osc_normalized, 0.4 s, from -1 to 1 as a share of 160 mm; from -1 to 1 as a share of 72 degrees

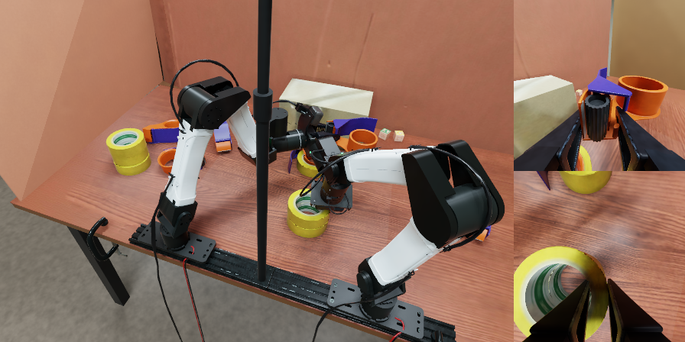R 228 -93 73, 39 8 -92, 22 -98 0, 22. L 402 -56 187, 56 -83 2, -83 -56 0, 40. Camera -396 -123 733, 70 26 -67, 35 -94 0

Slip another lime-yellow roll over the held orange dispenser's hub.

[0.028, 0.073, 0.199, 0.052, -0.016, 0.032, 1.00, 0.000, 0.000, 0.000, 0.000, 0.000, 0.000, 1.00]
